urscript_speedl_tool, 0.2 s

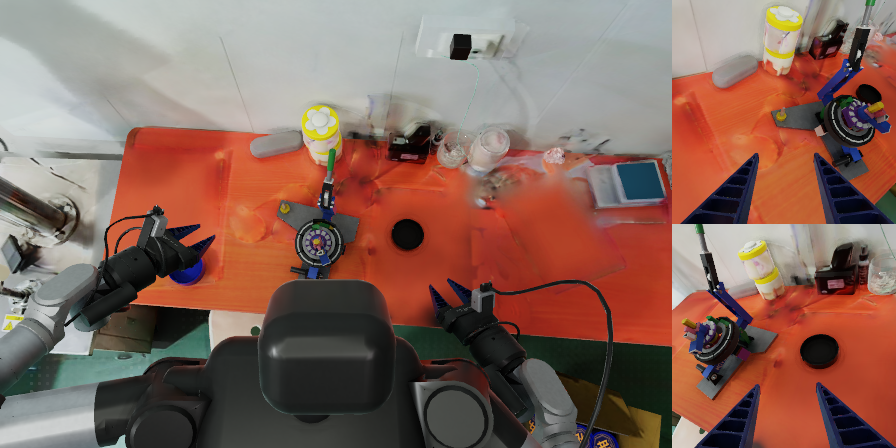R 242 1032 188, -43 40 81, 90 28 33, 50. L -301 990 302, 60 49 63, 79 -23 -57, 50. Camera 1244, 0 95 31, 100 0 0

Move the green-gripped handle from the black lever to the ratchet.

speedl(in_tool([0.003, 0.000, -0.002, 0.01, 0.00, 0.02]), a=5) # right
rq_move(131) # right
speedl(in_tool([0.000, 0.000, 0.000, 0.00, 0.00, 0.00]), a=5) # left
rq_move(131) # left
